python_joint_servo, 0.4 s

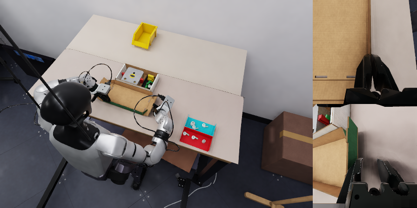R joints -23 -39 -5 4 82 62 -15, 326 -166 21, 56 42 -71, -1 -86 -51, 25. L joints -54 63 -55 -8 -28 29 -55, 264 86 34, 1 -58 -82, -100 -2 0, 3. Camera -145 -360 937, 46 19 -86, 38 -92 0
right.servo_j([-0.394, -0.679, -0.090, 0.066, 1.433, 1.089, -0.271])
right.gripper.move(0.025)
left.servo_j([-0.941, 1.094, -0.952, -0.132, -0.495, 0.507, -0.960])
left.gripper.move(0.003)

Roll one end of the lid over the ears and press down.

right.servo_j([-0.446, -0.618, -0.128, -0.011, 1.628, 1.162, -0.519])
right.gripper.move(0.047)
left.gripper.move(0.000)
